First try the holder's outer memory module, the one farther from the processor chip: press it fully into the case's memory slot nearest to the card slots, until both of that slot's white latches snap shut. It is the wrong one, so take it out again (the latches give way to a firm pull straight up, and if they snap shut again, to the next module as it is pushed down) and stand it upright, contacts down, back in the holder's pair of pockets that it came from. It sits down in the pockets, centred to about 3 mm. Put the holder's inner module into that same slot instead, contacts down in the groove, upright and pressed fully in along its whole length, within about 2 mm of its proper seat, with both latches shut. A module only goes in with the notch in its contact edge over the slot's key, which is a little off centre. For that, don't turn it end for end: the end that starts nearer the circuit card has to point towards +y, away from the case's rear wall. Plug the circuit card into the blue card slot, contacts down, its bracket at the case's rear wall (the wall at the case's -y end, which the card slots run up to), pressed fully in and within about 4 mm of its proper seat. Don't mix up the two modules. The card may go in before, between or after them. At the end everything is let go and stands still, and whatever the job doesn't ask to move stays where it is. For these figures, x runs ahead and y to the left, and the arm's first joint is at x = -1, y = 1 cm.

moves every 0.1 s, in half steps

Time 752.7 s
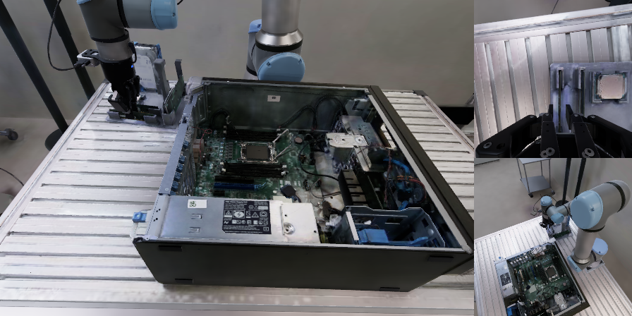C546 R428610399496600501514500599024

hold
R498496501
R498494501
R498484501
R498476501499500498500
R499466512499500494500
R500458522498500492500
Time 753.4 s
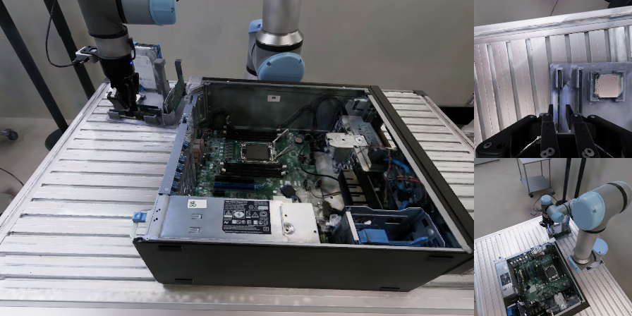C546 R428607399497600501514500599024

R500466529498500492500
R502476532
R503486534
R504494531
R503498530
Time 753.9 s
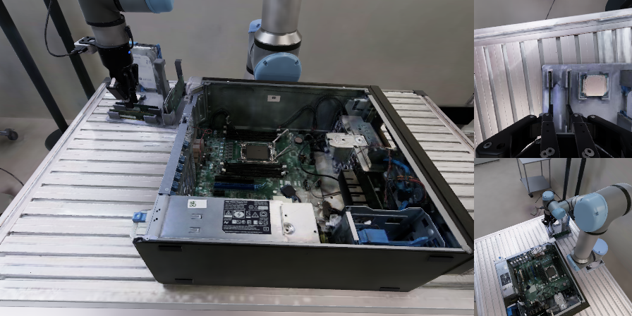C546 R428603404500600500514500599024

R504500522
R503506516
R503510512
R503514510
R502516508
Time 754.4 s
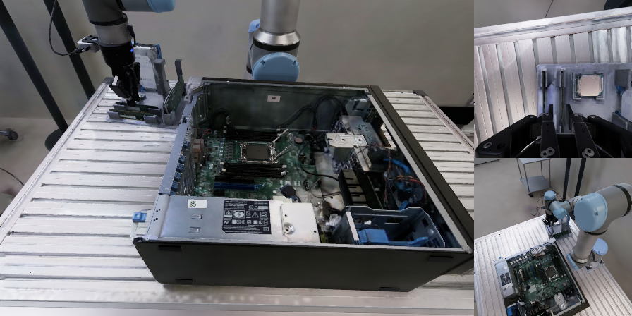C546 R429604407500600500514500599024

R502518508
R502516508
R502516508
R501514506
R503514505
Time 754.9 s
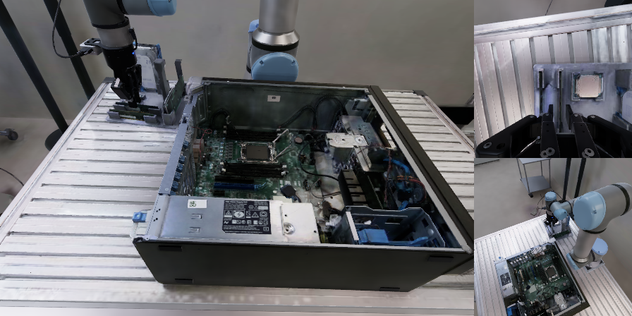C546 R429606408500600500514500599024

R502512504
R502512504
R501510502
R501510502
R501510502
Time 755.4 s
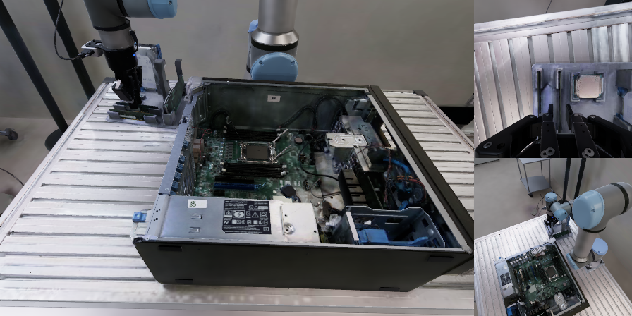C546 R429607408500600500514500599024

R500512500
R500512500
R500512500
R502512499
R502512499
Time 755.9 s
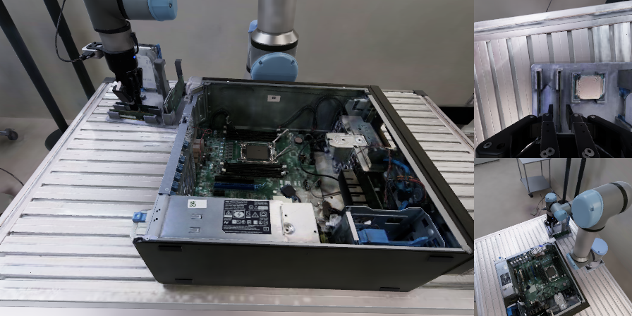C546 R429609408500600500514500599024

R502510499
R502508499
R502506499
R502504499
hold
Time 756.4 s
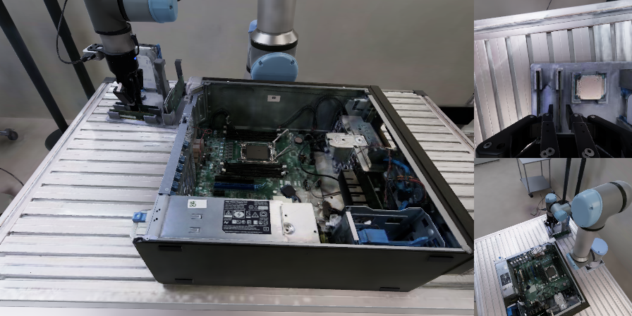C546 R429609408500600500514500599024

hold
hold
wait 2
R500500500500500500476
R498498501500500500476
R498500501500500500476
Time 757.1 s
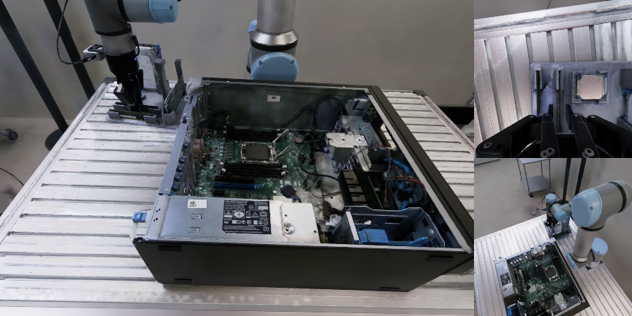C546 R429610408500600500514500599019

R498500501
R498500501500500500487
R498498501
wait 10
R502490499
R502480499
R502458499
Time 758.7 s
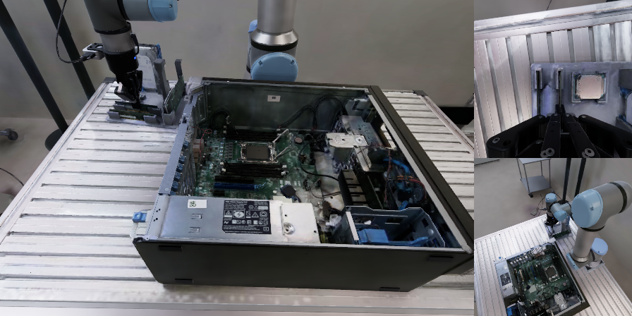C546 R429608408500600500514500599002

R500438500
R502410499
R505388497
R520368486
R536352474
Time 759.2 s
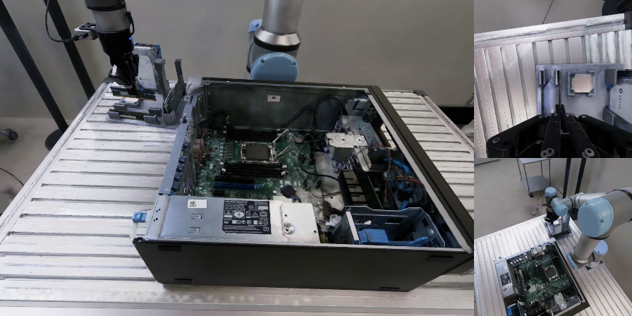C546 R429595408500600500514500599002

R560354454500498500498
R580360440500496500498
R600372426500494500498
R611382418500494500498
R591414435
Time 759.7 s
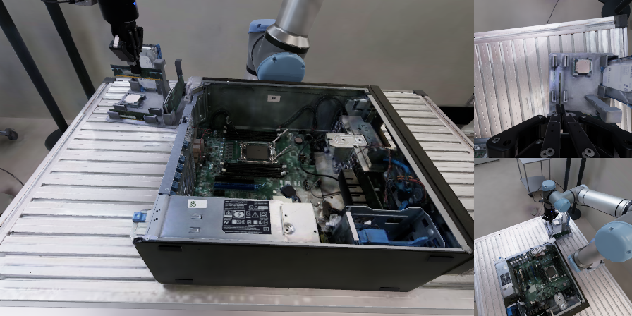C546 R441575399500600500512500599002

R594418433500494500498
R597418429
R606412420500494500498
R616404414500494500498
R621402411500494500498
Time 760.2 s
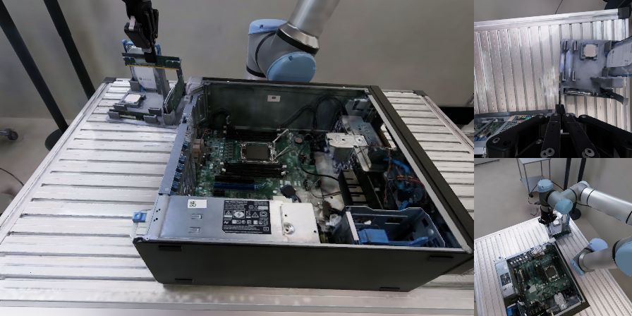C546 R456562388500600500510500600002

R595424430
R597422429
R599420428500494500498
R609412421
R617406415500494500498
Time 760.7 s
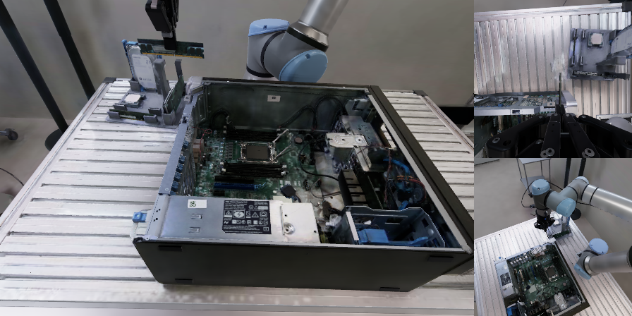C546 R471549376500600500507500600002

R621402411500494500498
R615406416500494500498
R609412421
R579438442
R553458462
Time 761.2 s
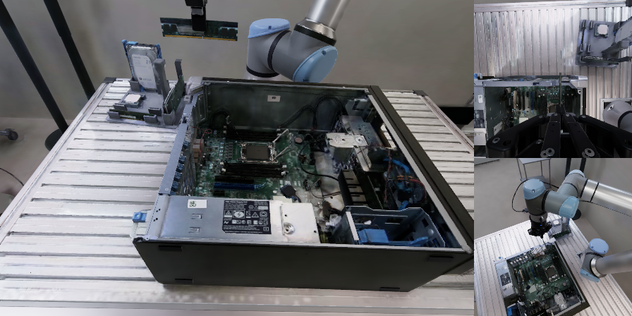C546 R487536365500600500504500600002

R530478479
R516490488
R508496494
R505498496
hold
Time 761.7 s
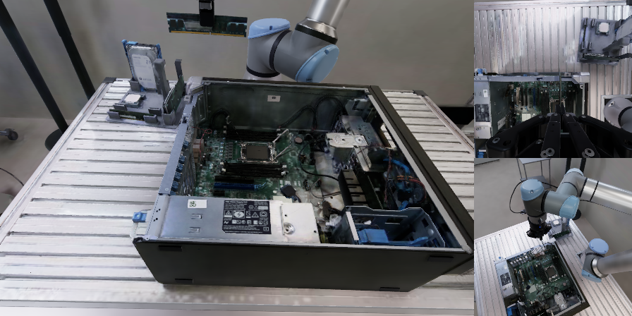C546 R490534363500600500504500600002

hold
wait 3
R498510496
R499534480
R503572459
R512618437
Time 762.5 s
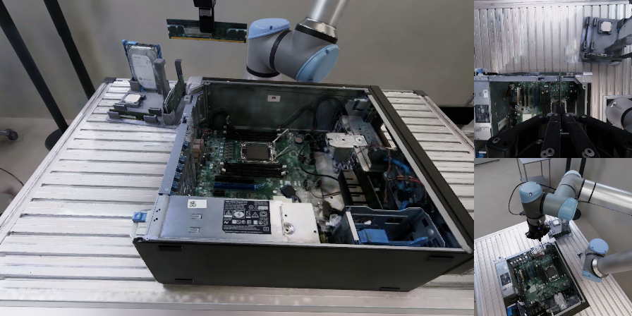C546 R490537360500600500504500600002

R525662417
R543700409
R566726411
R559682434
R576688446
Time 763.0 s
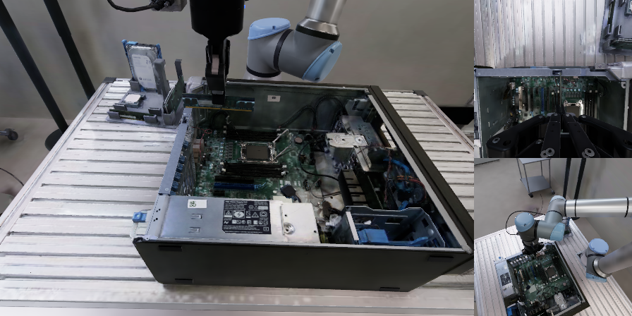C546 R496565348500600500504500600002

R589688460
R602694473
R607686487
R599662499
R580622506
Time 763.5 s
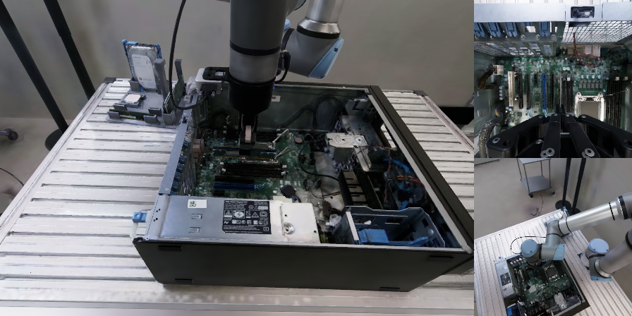C546 R510592343500600500504500600002

R554580507
R532546507
R517524503
R508512503
R505506502
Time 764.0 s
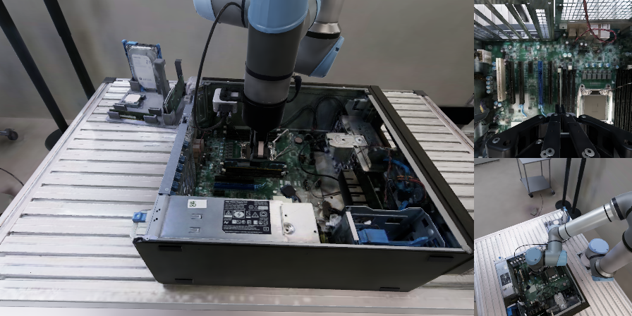C546 R515599344500600500504500600002

R503504501
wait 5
R498502501
R498504501
R498508501
R500510500
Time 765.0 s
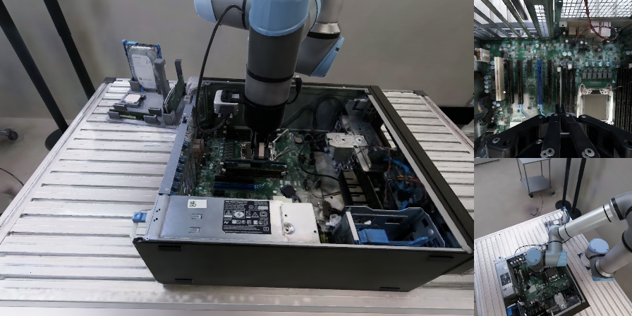C546 R515600344500600500504500600002

R500510500
R500510500
R500508500
R498508501
R498508501
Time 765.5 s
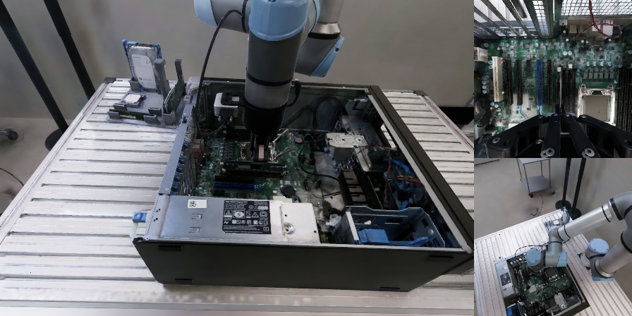C546 R515601344500600500504500600002

R498508501
R500506500
R500506500
R498504501
hold
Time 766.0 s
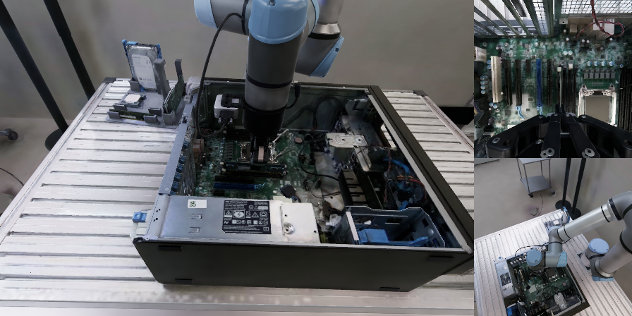C546 R515602344500600500504500600002

R498504501
R499504503
R499504503
R501504502
R501504502
R501506502
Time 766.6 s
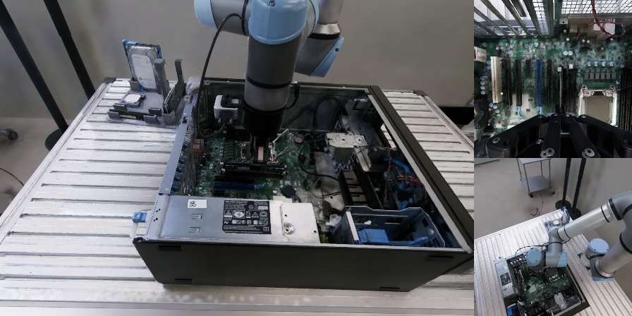C546 R515603344500600500504500600002

R501506502
R500508500
R500508500
R500508500
R500506500
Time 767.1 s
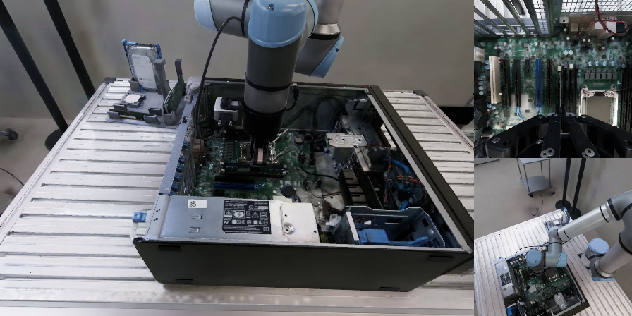C546 R515604344500600500504500600002

R500506500
R500506500
R500506500
R500504500
R500504500
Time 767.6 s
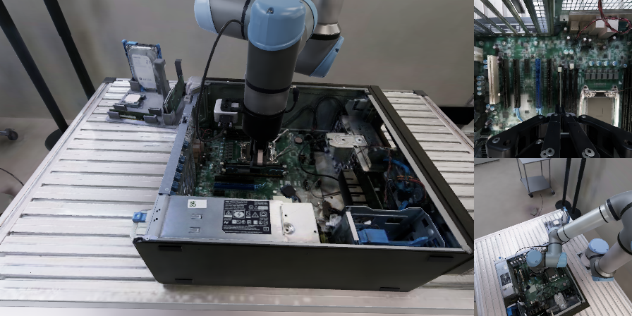C546 R515605344500600500504500600002

hold
hold
R500502500
R500502500
hold
R500502500
R499502503
hold
R499502503
hold
hold
hold
R500500500
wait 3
R500500500500500500525
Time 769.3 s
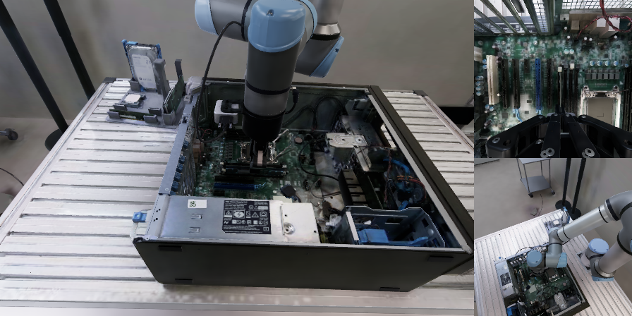C546 R515605344500600500504500600002

R500500500500500500525
R500500500500500500525
R500498500500500500525
R500498500500500500514
hold
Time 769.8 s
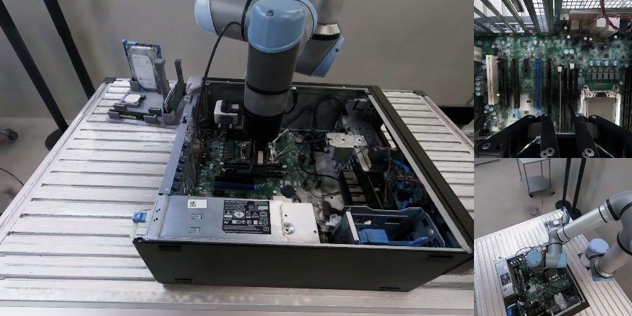C546 R515605344500600500504500600027

R500496500
R500494500
R499470498
R499448498
R492414506
R483388515
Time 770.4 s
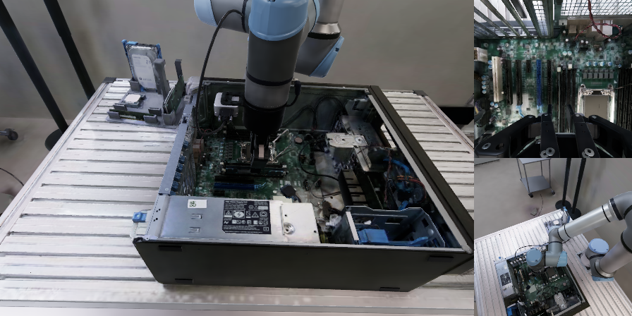C546 R515600344500600500504500600027

R474392524501514502500
R464404531501528502500
R450416544504542503500
R438422556504554503500
R427426566504560505500
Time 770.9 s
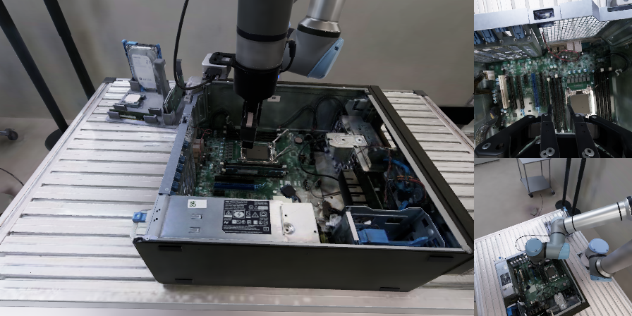C546 R509586350499600501519499598027

R422426573504562505500
R419426576504564505500
R417424577504564505500
R417424577504564505500
R415424578504564505500
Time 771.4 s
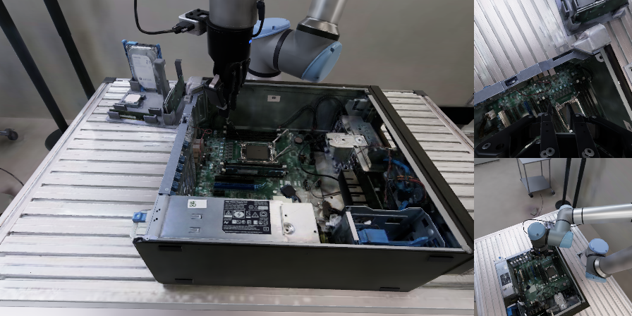C546 R497574361498600504550497587027

R415424578504564505500
R415424578504564505500
R416424580504564503500
R416424580504564503500
R416424580504564503500
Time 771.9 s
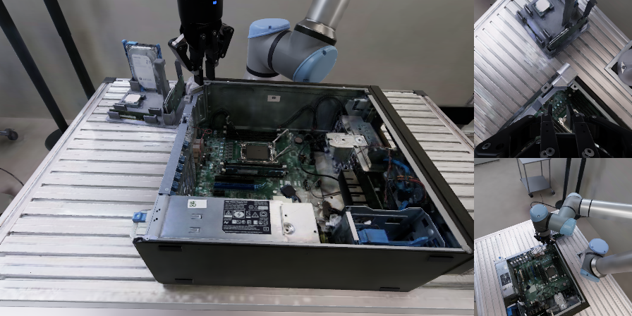C546 R485563372498600507575497566027

R416424580506564504500
R416424580506566504500
R416424580506566504500
R416426580504566505500
R417426577504564505500
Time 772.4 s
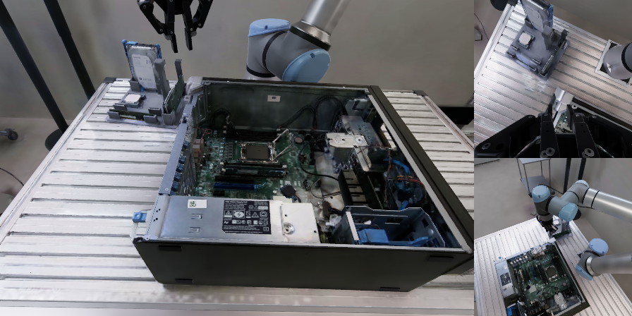C546 R473552384499599510593497537027

R417426577504564505500
R417424577504564505500
R416424580506564504500
R416424580506564504500
R423430575505560502500
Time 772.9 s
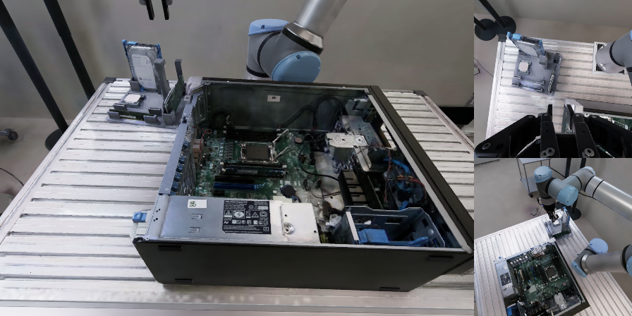C546 R460541395501599512600498504027

R427436570504556503500
R446454550503540501500
R465470534501526502500
R478484519501514502500
R489492510501508502500
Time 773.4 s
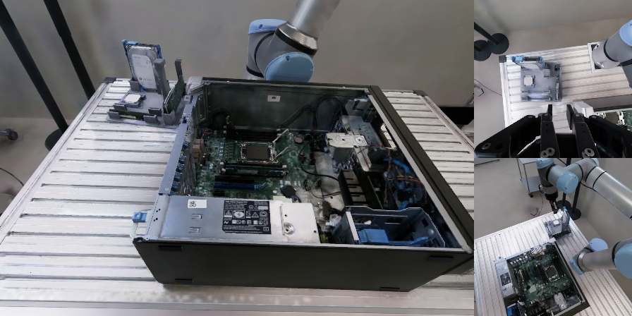C546 R453534402503599513599499485027

R494496505
R495498504
hold
hold
hold
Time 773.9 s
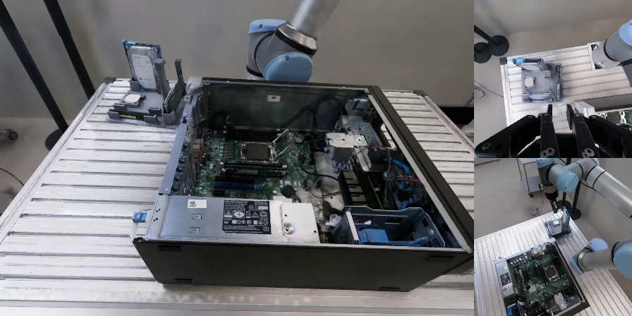C546 R452534403502599514599500483027

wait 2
R497514499
R488552499
R479606501
R474668506
R479720512
R493754519
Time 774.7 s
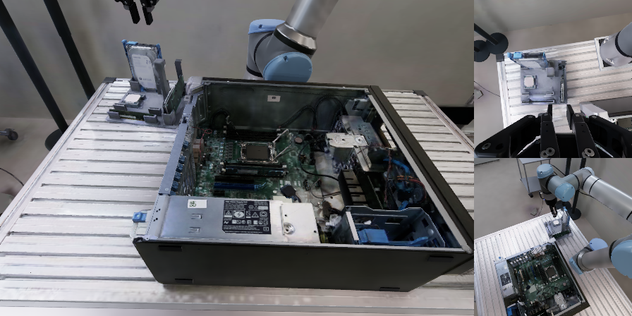C546 R449551403502599514599500483027

R503706516
R521708521
R537696522
R546682522
R545650520
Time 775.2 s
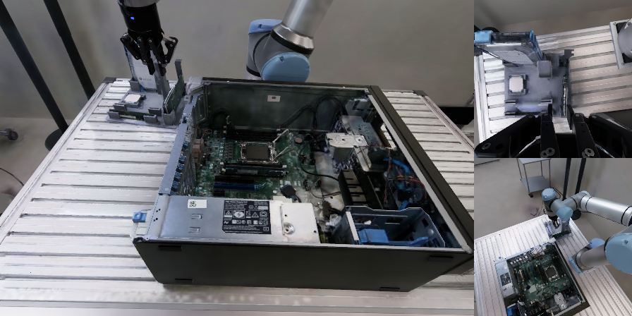C546 R451582406502599514599500483027

R536602514
R524562508
R513532505
R508516503
R505508502
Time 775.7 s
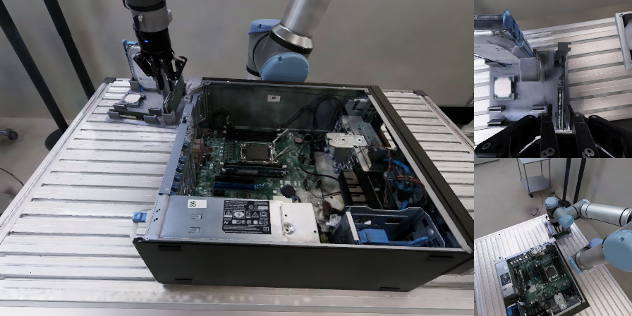C546 R455592408502599514599500483027

R504506500
R503504501
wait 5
R499502498
R499506498
R499514498
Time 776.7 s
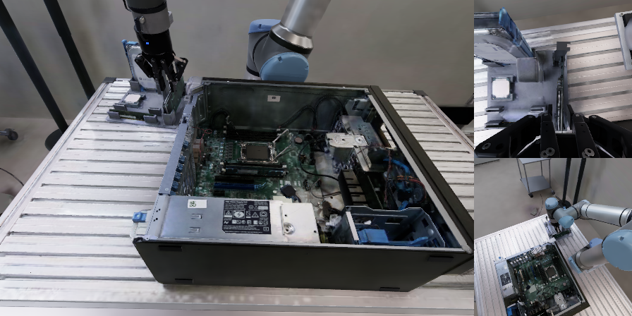C546 R455593408502599514599500483027

R500518500
R503522501
R503522501
R503522501
R501520502
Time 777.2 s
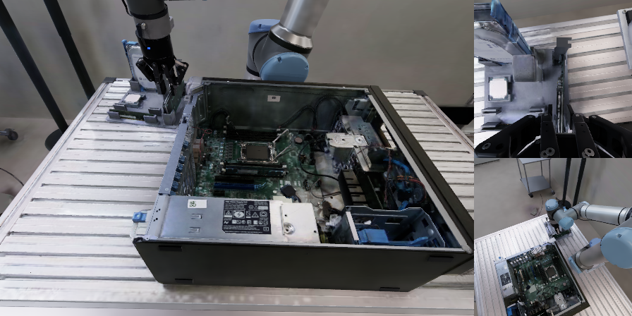C546 R455596408502599514599500483027

R501520502
R501518502
R501514502
R501512502
R501512502
